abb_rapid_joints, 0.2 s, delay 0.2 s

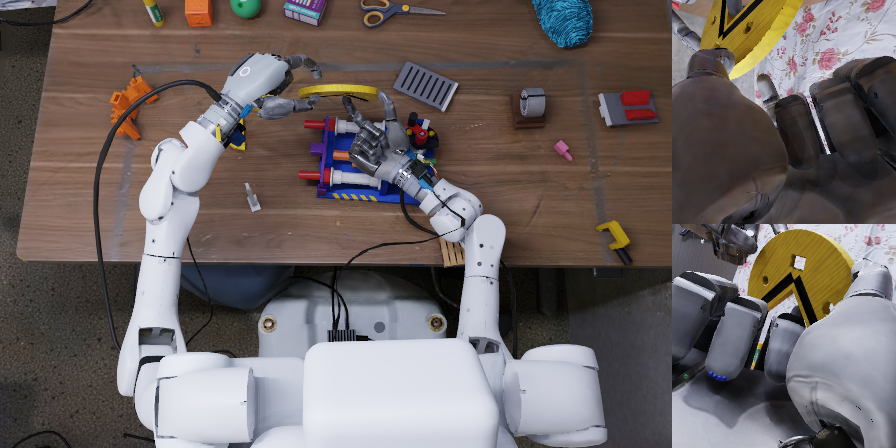R joints -59 8 8 -92 88 -56 2, 552 -14 229, 46 33 82, -19 -87 45, 58, tips -64 -135 232, -63 -205 232, -25 -142 130, -7 -151 124, 12 -154 121. L joints 54 26 1 -111 27 -18 -26, 552 76 277, 21 -70 -68, 93 -6 35, 27, tips -53 147 226, -53 182 227, -20 146 129, -1 148 123, 18 153 118. Camera -14 54 1279, 29 -1 -96, -2 -100 0
T_ROB_R: MoveAbsJ [-59.5,8.0,8.1,-92.0,88.1,-56.0,2.0], vmax, fine, tool0;
T_ROB_R: g_MoveTo 58.5;
T_ROB_R: Set_thumb [-63.6,-134.9,231.8];
T_ROB_R: Set_index [-62.5,-205.3,231.8];
T_ROB_R: Set_middle [-25.3,-141.9,130.5];
T_ROB_R: Set_ring [-7.0,-150.5,123.6];
T_ROB_R: Set_little [12.2,-154.5,120.9];
T_ROB_L: MoveAbsJ [53.8,26.0,1.2,-110.5,26.9,-18.2,-25.7], vmax, fine, tool0;
T_ROB_L: g_MoveTo 27.3;
T_ROB_L: Set_thumb [-52.9,146.7,226.3];
T_ROB_L: Set_index [-53.3,182.3,226.6];
T_ROB_L: Set_middle [-20.4,145.6,129.1];
T_ROB_L: Set_ring [-1.0,148.5,123.3];
T_ROB_L: Set_little [18.1,153.2,118.4];

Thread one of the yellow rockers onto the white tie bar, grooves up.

T_ROB_R: g_MoveTo 15.7;
T_ROB_L: MoveAbsJ [54.5,27.0,-0.8,-111.9,25.1,-17.7,-27.3], vmax, fine, tool0;
T_ROB_L: g_MoveTo 30.1;
T_ROB_L: Set_thumb [-52.8,147.0,226.2];
T_ROB_L: Set_index [-53.1,181.8,226.5];
